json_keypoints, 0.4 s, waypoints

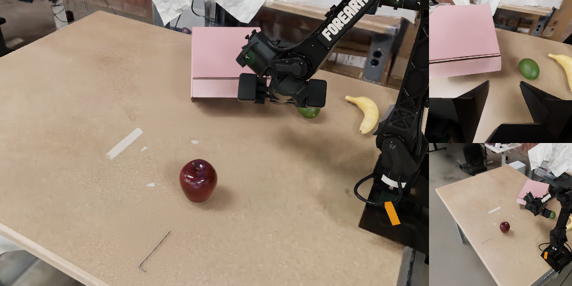R 287 -144 101, 28 -70 -66, -92 -38 1, 55. Camera 39 628 610, 36 -68 -64, -87 -49 3
{"arm": {"points": [253.1, -60.2, 179.6, 321.6, -130.0, 100.7, 252.7, -158.4, 101.1]}}

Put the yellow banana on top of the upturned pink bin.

{"arm": {"points": [132.7, -157.5, 196.8, 195.2, -222.9, 109.3, 123.6, -247.4, 109.2]}}
